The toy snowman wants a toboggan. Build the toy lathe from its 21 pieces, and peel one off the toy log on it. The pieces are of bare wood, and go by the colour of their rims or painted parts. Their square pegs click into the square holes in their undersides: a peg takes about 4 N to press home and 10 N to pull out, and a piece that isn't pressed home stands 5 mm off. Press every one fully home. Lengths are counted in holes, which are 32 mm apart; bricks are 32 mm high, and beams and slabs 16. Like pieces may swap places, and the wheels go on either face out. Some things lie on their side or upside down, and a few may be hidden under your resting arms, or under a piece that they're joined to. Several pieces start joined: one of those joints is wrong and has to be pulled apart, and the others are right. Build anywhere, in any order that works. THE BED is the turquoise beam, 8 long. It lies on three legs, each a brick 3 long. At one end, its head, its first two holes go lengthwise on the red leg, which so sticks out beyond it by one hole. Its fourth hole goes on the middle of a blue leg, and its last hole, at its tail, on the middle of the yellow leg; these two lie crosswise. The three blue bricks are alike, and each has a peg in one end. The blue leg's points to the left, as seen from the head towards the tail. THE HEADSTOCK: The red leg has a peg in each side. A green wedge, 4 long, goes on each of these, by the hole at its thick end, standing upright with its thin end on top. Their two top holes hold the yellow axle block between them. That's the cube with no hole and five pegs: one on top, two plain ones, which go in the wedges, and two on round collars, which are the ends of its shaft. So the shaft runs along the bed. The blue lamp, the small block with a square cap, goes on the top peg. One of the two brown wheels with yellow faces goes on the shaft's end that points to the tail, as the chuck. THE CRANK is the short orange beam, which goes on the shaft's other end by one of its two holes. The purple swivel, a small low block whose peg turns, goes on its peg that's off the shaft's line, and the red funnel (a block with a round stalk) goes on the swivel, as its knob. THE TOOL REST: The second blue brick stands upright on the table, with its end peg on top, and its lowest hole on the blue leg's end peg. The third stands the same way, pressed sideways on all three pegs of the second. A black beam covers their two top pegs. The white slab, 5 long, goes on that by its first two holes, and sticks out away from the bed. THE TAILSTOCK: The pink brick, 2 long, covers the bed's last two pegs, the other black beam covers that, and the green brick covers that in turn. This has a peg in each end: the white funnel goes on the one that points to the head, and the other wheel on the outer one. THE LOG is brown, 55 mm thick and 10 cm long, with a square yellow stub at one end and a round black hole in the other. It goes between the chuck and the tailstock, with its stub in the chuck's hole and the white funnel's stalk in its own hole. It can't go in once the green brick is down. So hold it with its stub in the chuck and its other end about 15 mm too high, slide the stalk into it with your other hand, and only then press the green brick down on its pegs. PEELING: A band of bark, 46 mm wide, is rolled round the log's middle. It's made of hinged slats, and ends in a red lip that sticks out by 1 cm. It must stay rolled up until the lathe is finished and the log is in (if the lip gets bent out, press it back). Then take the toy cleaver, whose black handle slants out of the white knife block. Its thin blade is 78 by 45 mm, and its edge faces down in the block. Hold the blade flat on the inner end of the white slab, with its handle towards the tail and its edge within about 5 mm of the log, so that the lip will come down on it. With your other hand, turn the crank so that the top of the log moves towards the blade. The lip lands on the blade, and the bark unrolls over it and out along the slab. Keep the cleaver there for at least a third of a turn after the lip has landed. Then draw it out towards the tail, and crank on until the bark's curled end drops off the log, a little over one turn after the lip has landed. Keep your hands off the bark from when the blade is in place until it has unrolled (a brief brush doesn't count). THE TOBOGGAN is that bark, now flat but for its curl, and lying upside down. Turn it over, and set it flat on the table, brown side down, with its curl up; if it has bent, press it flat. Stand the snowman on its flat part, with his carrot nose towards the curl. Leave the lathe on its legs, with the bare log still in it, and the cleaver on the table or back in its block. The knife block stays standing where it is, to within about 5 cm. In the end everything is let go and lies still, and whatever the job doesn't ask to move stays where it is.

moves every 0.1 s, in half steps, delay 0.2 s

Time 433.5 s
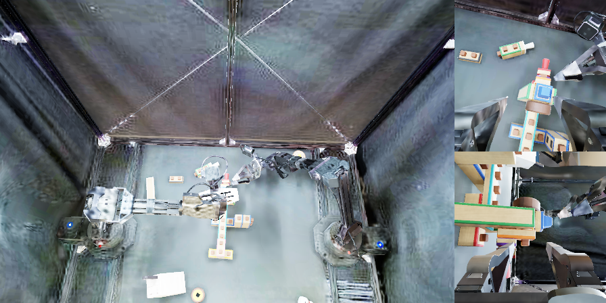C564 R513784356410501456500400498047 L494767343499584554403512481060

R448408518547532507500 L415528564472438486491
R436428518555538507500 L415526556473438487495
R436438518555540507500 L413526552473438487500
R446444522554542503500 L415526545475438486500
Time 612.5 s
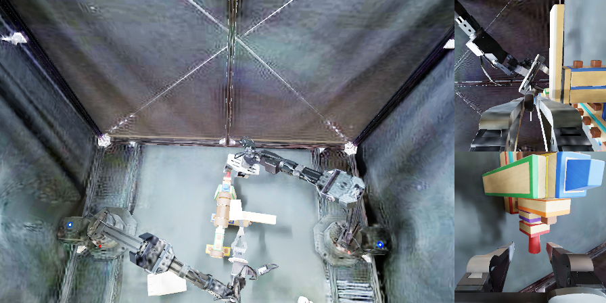C564 R510796369451587508414451515047 L520773307521499598502400499010

R486494497 L501482499496500493490
R484494498 L501482499499500493490
R484490498 L503480497499502493490
R486486500504498504500 L503480497499502493490
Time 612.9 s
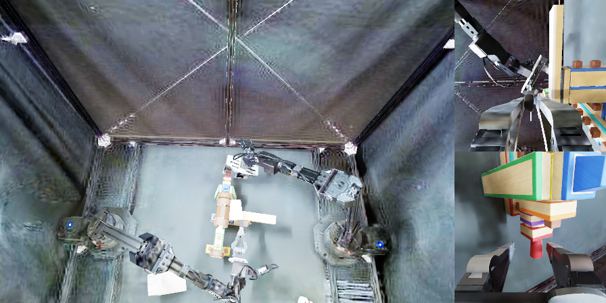C564 R509798369452587507414451515047 L520774307521499598502400499010

R486478500504498504500 L503482497496502493490
R487476501506498506500 L501482499496500493490
R489474500504498504500 L503482497497502491490
R490474501503498506500 L503482497499502493490
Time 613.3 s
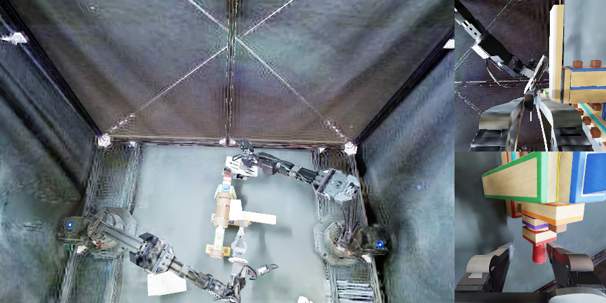C564 R508800369452588507414452515047 L520774307521499598502400499010

R490474501504498504500 L503480497499500493490
R489472503506498506500 L501482499496500493490
R490474501504498504500 L501480499497502491490
R490474501504498504500 L503482497496502493490
R489472503506498506500 L503480497496502493490
R490474501506498506500 L501480499497500491490
R490474501506498506500 L501480499497500491490
R490474501504498504500 L501480499497500491490
R492474500504498504500 L501480496497502491490
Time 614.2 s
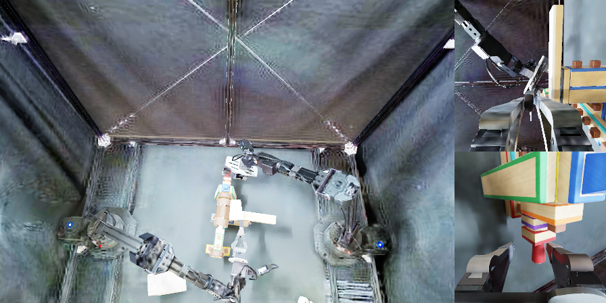C564 R508800369452587507414452515047 L520774307521499598503400499010

R492474500503498506500 L501480496497502491490
R490474501504498504500 L503482497496502493490
R492474500504498504500 L503480497496502493490
R492474500504498504500 L503480497497502491490
R490474501504498504500 L501478499497500491490
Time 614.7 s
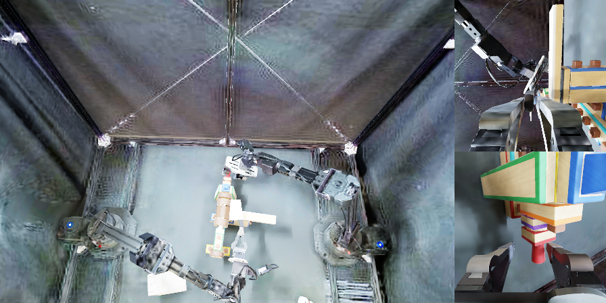C564 R508800369452588507414452515047 L520774307521499598503400499010

R490474501504498504500 L500480497497500491490
R489474500506498506500 L501480499499500493490
R490474501506498506500 L503480497496502493490
R490474501504498504500 L503480497496502493490
R492474500504498504500 L503480497497502491490
R492476500504498504500 L501480499497500491490
R490474501504498504500 L501480499497500491490
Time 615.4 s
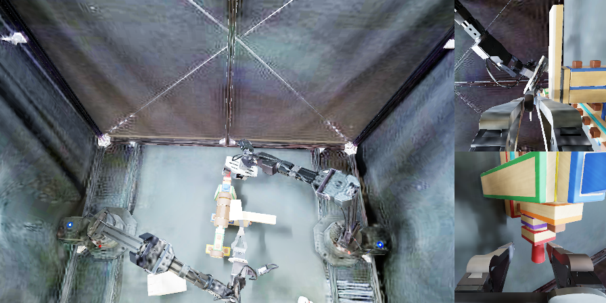C564 R508800369452587507414452515047 L520774307522499598503400499010

R490474501504498504500 L503480497497502491490
R492474500504498504500 L501480496497502491490
R490474501504498507500 L501480496497502491490
R490474501504498507500 L503480497496502493490
R490474501504498504500 L503480497496502493490
R493476501504498504500 L503480497497502491490
R493476501504498504500 L501478499497500491490
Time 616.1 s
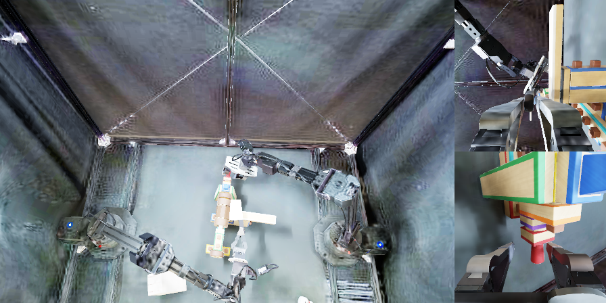C564 R508800369452587507414451515047 L520774307522499598503400499010

R491474503504498504500 L501480499497500491490
R491474503504498504500 L501480499497500491490
R490474501504498504500 L503480497497502491490
R491474503504498504500 L503480497497502491490
R491474503506498506500 L503480497497502491490
R490476501504498504500 L503480497496502493490
R491474503506498506500 L503482497496502493490
R491474503504498504500 L501480499497500491490
R491474503504498504500 L501480499499500493490
R491474503504498504500 L501480499497500491490
R490472504506498506500 L503480497496502493490
R491474503506498506500 L503480497496502493490
R491474503506498506500 L503480497497502491490
R491474503504498504500 L501480499497500491490
R492474500504498504500 L501478499497500491490
R491474503504498504500 L501480499497500491490
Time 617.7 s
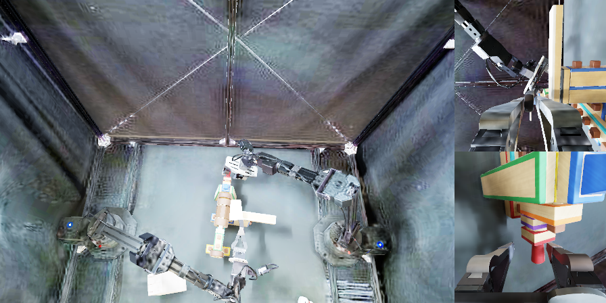C564 R508800369452587507414452515047 L520774307521499598503400499010

R491474503504498504500 L503480497497502491490
R491474503504498504500 L503480497497502491490
R491474503506498506500 L503480497496502493490
R491474503506498506500 L501480499497500491490
R491474503504498504500 L501480499497500491490
R492474500504498504500 L501480499497500491490
R490474501504498504500 L503480497497502491490
R491474503504498504500 L503480494497502491490
